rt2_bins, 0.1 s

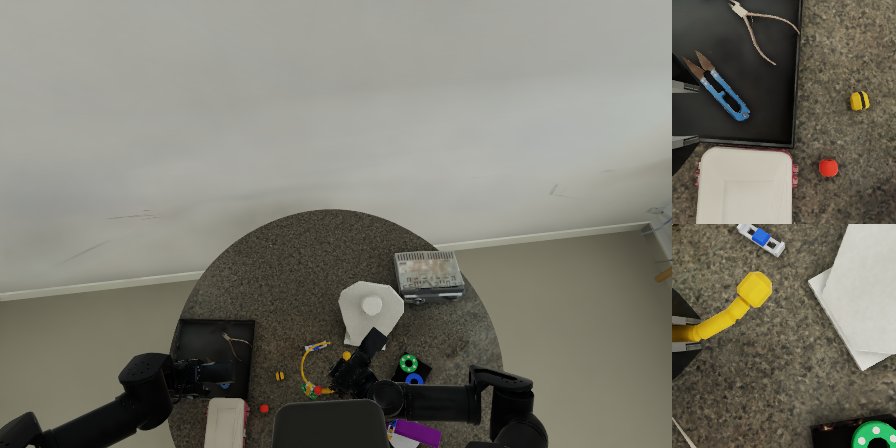R 282 -44 104, 8 7 -99, -66 -75 -10, 12. L 293 313 115, 8 -14 -99, -100 -2 -8, 33. Camera 48 -6 1388, 48 -3 -88, -4 -100 1

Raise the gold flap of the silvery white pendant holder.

0 126 127 128 129 128 117 255 126 118 129 122 127 135 193
